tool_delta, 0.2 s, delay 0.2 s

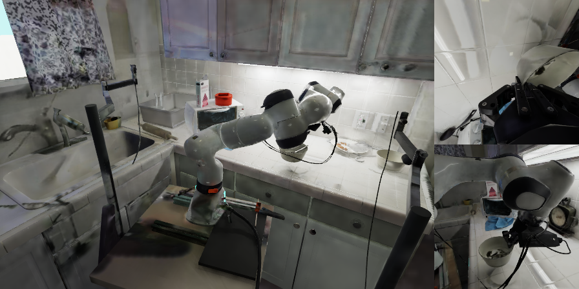R 423 576 1171, -52 86 -2, -46 -30 -83, 7. Camera 676, 0 44 90, 100 0 0

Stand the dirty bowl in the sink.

R497507492497499502493
